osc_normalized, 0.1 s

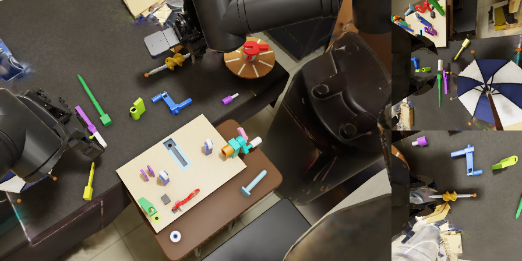R 626 -141 58, 38 -11 -92, 92 -10 39, 32. L 528 206 89, 13 -25 -96, 99 4 12, 63. Camera 134 182 787, 35 -24 -91, -58 -82 0

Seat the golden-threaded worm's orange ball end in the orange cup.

[0.006, -0.013, -0.004, 0.000, 0.000, 0.000, 0.31, 0.000, 0.000, 0.000, 0.000, 0.000, 0.000, -0.38]
